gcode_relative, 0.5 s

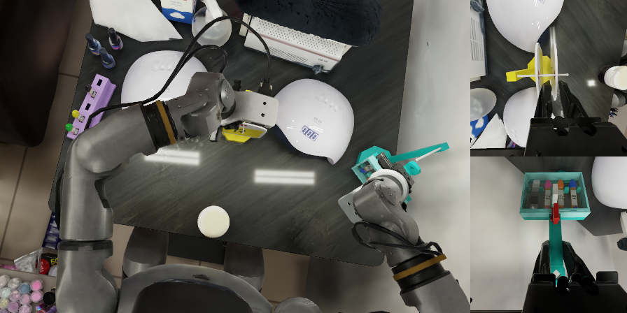R 270 -328 187, 41 -58 -70, 73 67 -12, 18. L 319 -23 129, 0 -34 -94, -100 -1 1, 13. Camera 146 30 859, 15 -9 -99, 17 -98 11

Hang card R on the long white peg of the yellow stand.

T1 G91 G1 X14.5 Y-4.3 Z-7.3 A0.3 B-0.9 C0.1 S0.0
T2 G91 G1 X-1.1 Y4.8 Z9.3 A0.1 B0.2 C0.0 S11.9
